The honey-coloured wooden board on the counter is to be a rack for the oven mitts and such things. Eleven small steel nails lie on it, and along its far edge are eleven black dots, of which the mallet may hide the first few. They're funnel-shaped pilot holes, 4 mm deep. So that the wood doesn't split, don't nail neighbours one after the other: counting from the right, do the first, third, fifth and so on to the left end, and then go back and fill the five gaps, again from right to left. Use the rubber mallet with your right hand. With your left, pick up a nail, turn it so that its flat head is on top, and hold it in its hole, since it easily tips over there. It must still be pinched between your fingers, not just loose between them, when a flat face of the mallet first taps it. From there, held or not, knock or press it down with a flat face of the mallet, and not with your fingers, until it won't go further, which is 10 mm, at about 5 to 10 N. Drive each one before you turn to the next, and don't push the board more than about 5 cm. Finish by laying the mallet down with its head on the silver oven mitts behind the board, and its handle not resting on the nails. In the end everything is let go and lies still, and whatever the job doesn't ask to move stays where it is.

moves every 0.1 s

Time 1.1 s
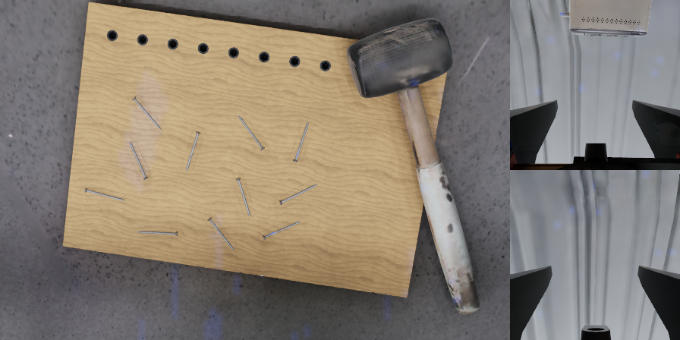C598 R569618213505504600400503505083 L438615210497508600400505496084

R492507509491499501460 L503504510489502495460
R484514519481498502460 L506508519479504490460
R472521525476499500467 L516517529469504484460
R464527526475500498486 L525529535461503481463
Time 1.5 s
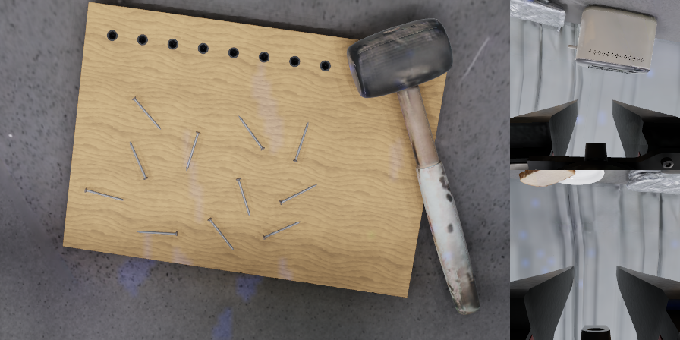C598 R560626220501531595400504499039 L441621219503540591402518495030

R460534524476501495500 L529543534455500481476
R461535523477501493500 L529550531454497482491
R461536522479500491500 L530553527454493484500
R461538521479499489500 L530554524454491486500
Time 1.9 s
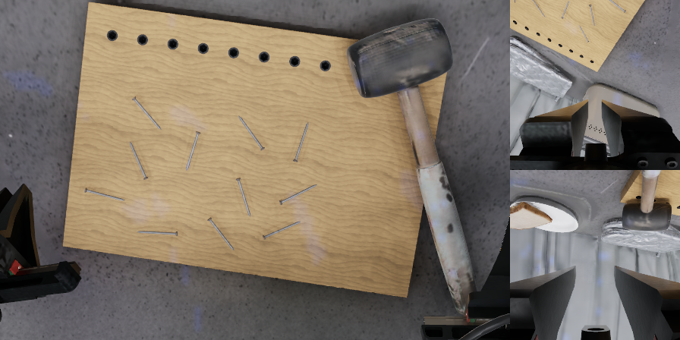C598 R542640229503559581401514493037 L452639232514584553408531475014

R463542519480498485500 L529555521454489489500
R464543519480497483500 L528556518453488492500
R470544519481496480500 L525556512453486496500
R474544519483495479500 L522555507454485499500
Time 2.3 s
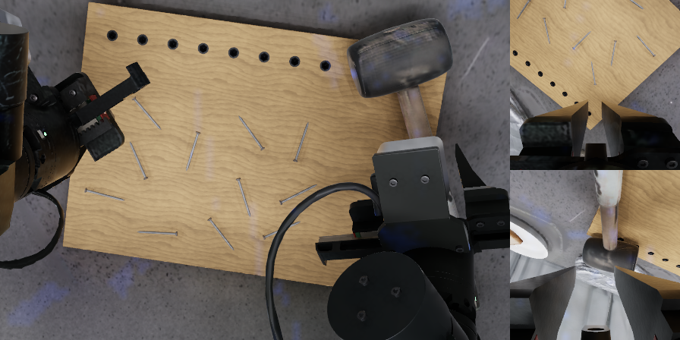C598 R527655238513575564407532482037 L463659244519598503417517447014

R488537514486495480500 L515544499463488501500
R498530511489495482500 L508533492472491502500
R504516506494498488500 L503516491484495501500
R505508500497499494500 L500507492492498501500
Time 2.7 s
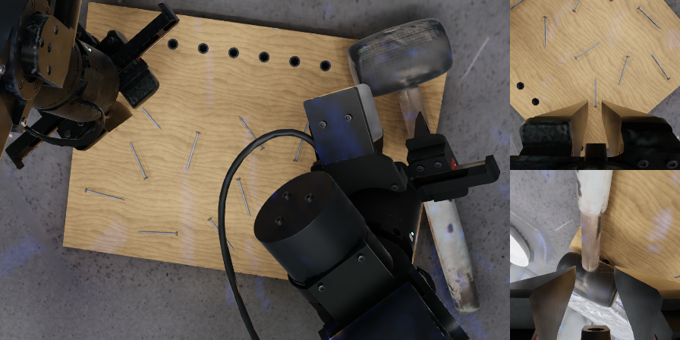C598 R523664242523579557415544473037 L466669244519595477423500436014

R505503499499500497500 L500502494496500500500
R504503499 L500503495497500500500
R504503499 L499504494497500500500
R504503499 L499504494497500501500
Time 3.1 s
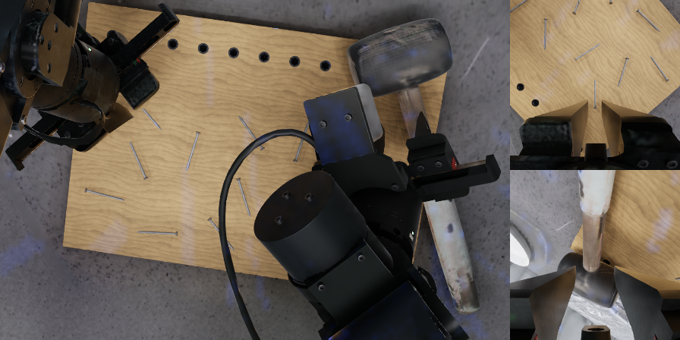C598 R524664242524579557415545472037 L466669244520595475423499436014

R504502499 L499503496
R502502499 L499502498
R501501499
hold
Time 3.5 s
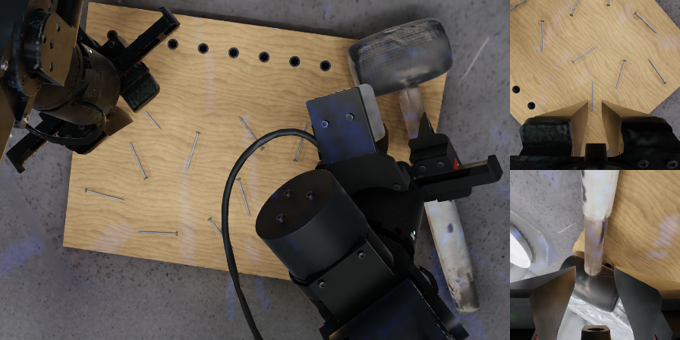C598 R524665242525579556416546472037 L466670243520595474423498436014

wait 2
R502503504
R503506507501501500500
R504508510 L502503499
R502507509 L504505498
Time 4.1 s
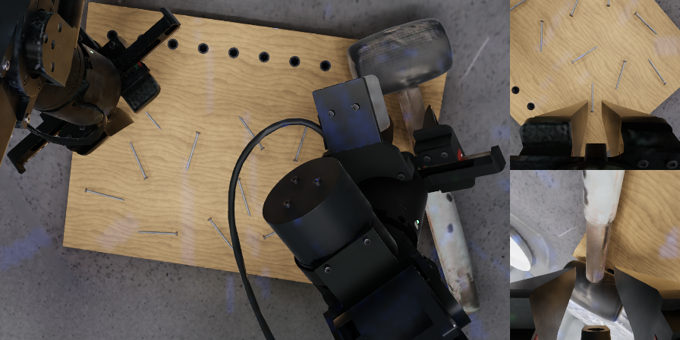C598 R526667243526579556416547473037 L466670242519594474423498436014

R502506508 L504506498500500499500
R500504506 L503504500
R500504505 L502505500
R499505505 L502507500
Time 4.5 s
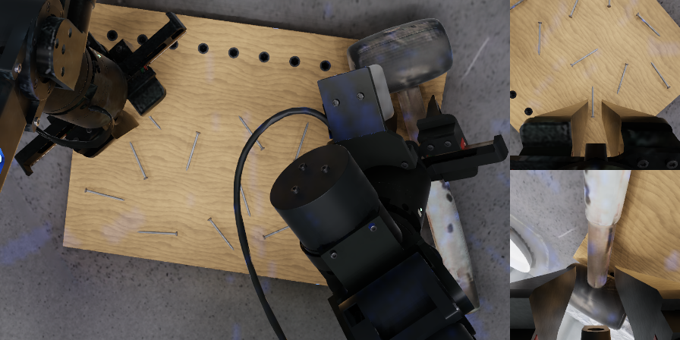C598 R527669245526578556416547474037 L467672242519594473423498436014

R499505505 L503506500
R499503504 L502506501
R498502503 L502506501
R498502502500499501464 L501504501500500499486
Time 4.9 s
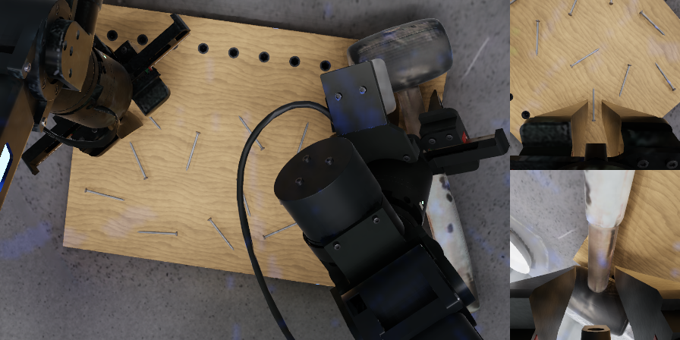C598 R527671246526578556416547474029 L468674242520594473423498436009

R498502502500499501464 L501502501500500499486
R498500502500500501479
R498500502501500501481 L499502499
R499500502501500501481 L499502499
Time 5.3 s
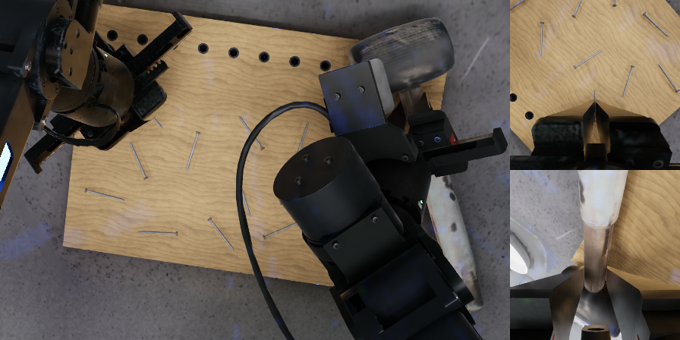C598 R527671246526578556416547473021 L468674242521594473423499436001

R499500502501500501481
R499500502
R499500502
R499500502
hold
